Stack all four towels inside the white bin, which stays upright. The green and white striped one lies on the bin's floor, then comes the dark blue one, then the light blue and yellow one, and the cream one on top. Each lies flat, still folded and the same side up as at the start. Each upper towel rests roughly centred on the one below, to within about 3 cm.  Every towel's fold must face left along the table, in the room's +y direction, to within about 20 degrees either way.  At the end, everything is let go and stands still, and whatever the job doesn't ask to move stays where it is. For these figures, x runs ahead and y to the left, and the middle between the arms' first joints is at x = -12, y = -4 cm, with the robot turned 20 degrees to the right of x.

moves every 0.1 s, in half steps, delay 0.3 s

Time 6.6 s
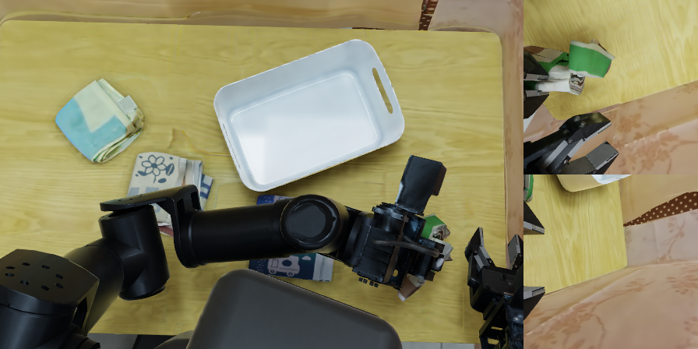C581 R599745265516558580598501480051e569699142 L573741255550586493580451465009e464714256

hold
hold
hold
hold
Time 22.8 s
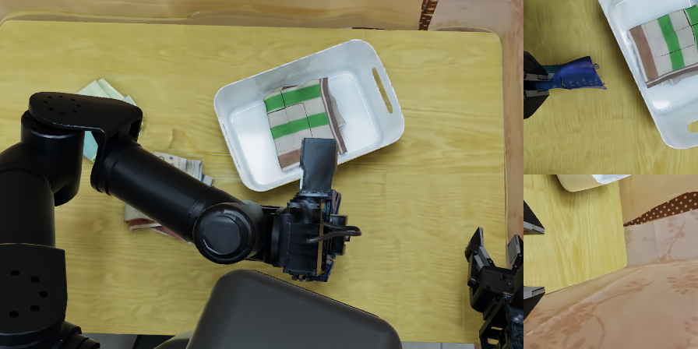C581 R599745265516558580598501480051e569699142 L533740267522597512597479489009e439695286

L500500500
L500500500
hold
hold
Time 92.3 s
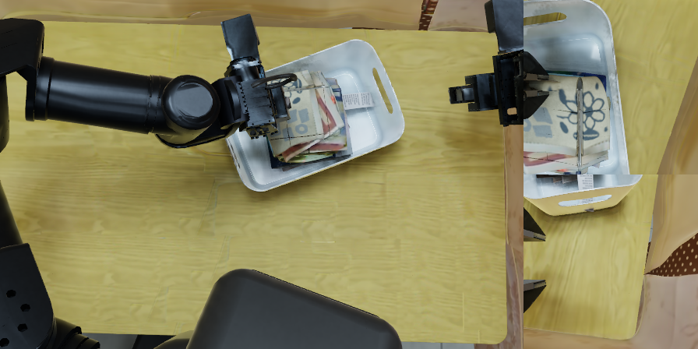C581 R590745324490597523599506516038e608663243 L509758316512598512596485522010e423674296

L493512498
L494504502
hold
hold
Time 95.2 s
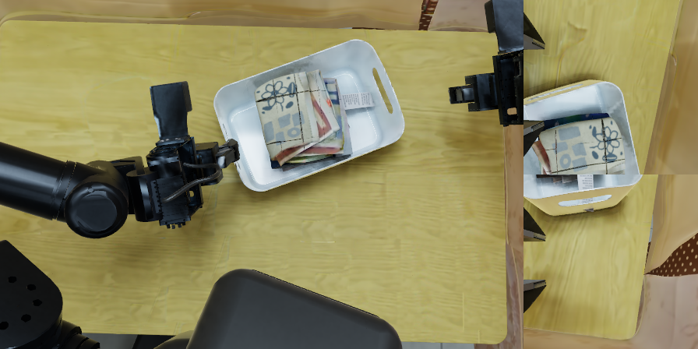C581 R590745324490597523599506516038e608663243 L481744296516588544598480503069e394667277

L487486485
L497496490
L501500496
L503500495
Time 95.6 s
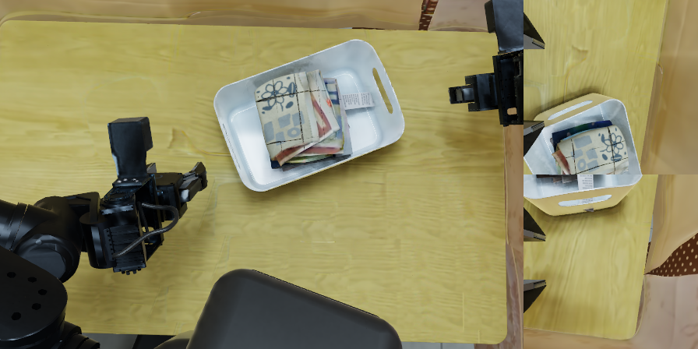C581 R590745324490597523599506516038e608663243 L474738290518584551598480498069e386661268

L501500496
L501500496
hold
hold
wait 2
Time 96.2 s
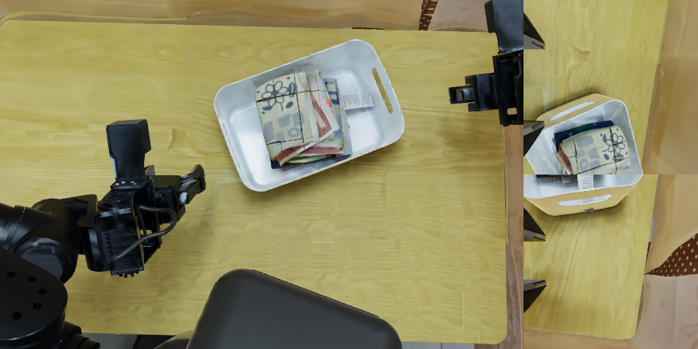C581 R590745324490597523599506516038e608663243 L474738289518585550598480498069e386660268

hold
hold
hold
hold
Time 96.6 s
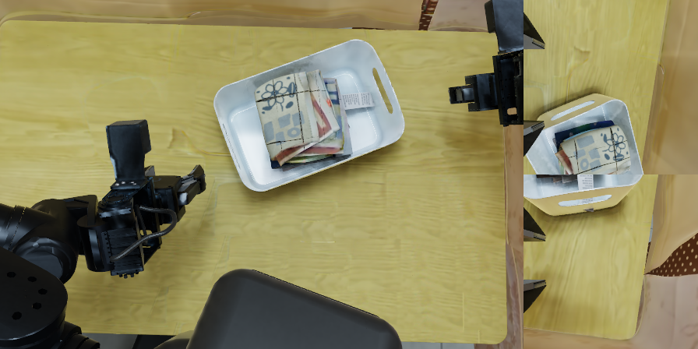C581 R590745324490597523599506516038e608663243 L474738289518585550598480498069e386660268

hold
hold
hold
hold
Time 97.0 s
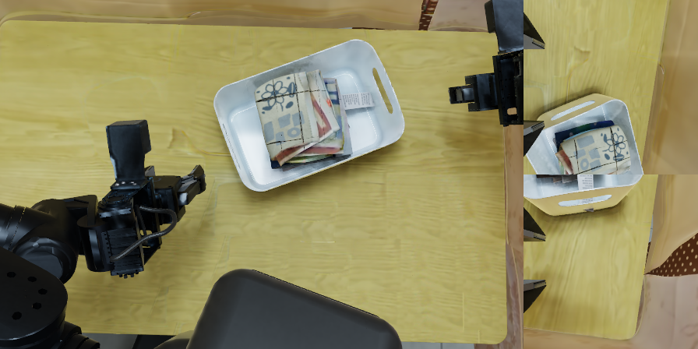C581 R590745324490597523599506516038e608663243 L474738289518585550598480498069e386660268

hold
hold
hold
hold
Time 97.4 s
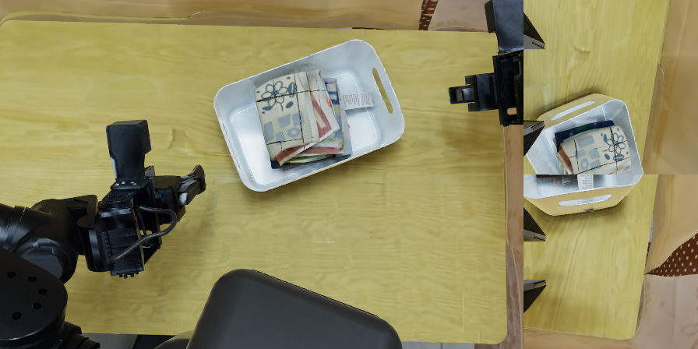C581 R590745324490597523599506516038e608663243 L474738289518585550598480498070e386660268

done
